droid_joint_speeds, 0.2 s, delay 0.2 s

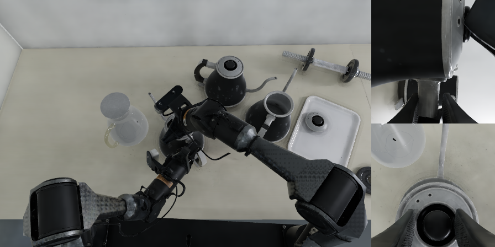R joints 51 103 -84 -1 46 4, 298 52 194, 32 35 -88, 73 -68 -1, 40. L joints -73 99 -23 -44 -61 -72, 239 4 153, 81 -54 -25, 17 -20 97, 23. Camera 4 -2 869, 40 4 -92, 3 -100 -3

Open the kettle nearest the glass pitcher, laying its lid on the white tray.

[0.01, 0.00, 0.00, -0.01, 0.01, 0.01, 0.59, 0.00, 0.00, 0.00, 0.00, 0.00, 0.00, 1.00]
